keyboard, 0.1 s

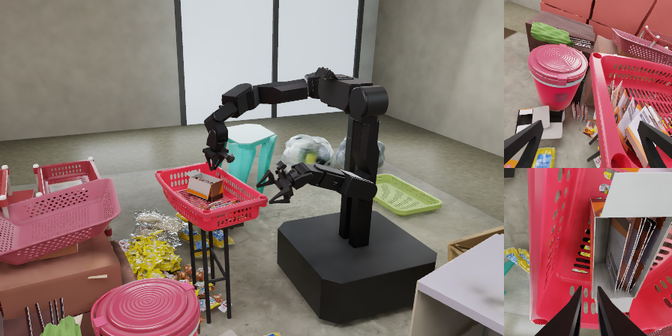R -172 684 1872, -19 98 12, -66 -3 -75, 15. L 50 670 1560, -87 35 -34, -44 -27 85, 99. Camera 797, 0 34 94, 100 0 0

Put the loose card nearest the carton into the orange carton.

R> d5 r4 w7 k1 e2 l1 L> a1 r1 w4 i2 e1 l1 x40
